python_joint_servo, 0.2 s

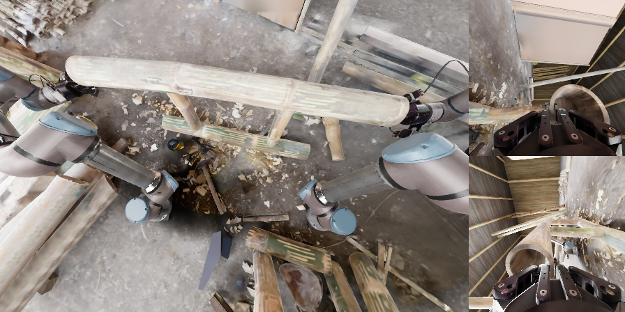R joints 41 -71 79 -4 -59 89, 395 -512 420, -18 98 7, -3 7 -100, 11. L joints -36 -121 -65 -185 35 -84, 544 626 406, 34 -94 10, 2 11 99, 13. Camera 82 7 969, 25 3 -97, 5 -100 -2
right.servo_j([0.716, -1.243, 1.386, -0.065, -1.027, 1.554])
right.gripper.move(0.011)
left.servo_j([-0.621, -2.116, -1.126, -3.225, 0.604, -1.460])
left.gripper.move(0.013)

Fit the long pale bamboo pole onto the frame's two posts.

right.servo_j([0.718, -1.235, 1.407, -0.093, -1.028, 1.553])
right.gripper.move(0.000)
left.servo_j([-0.622, -2.121, -1.150, -3.198, 0.609, -1.459])
left.gripper.move(0.000)
